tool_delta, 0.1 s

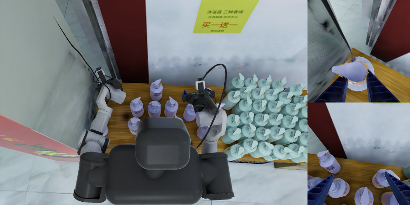R 223 1120 480, -13 60 79, 99 1 15, 103. L -298 1282 594, -34 73 60, 88 1 48, 34. Camera 1474, 0 94 34, 100 0 0

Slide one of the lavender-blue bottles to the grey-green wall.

L513503504500502498466
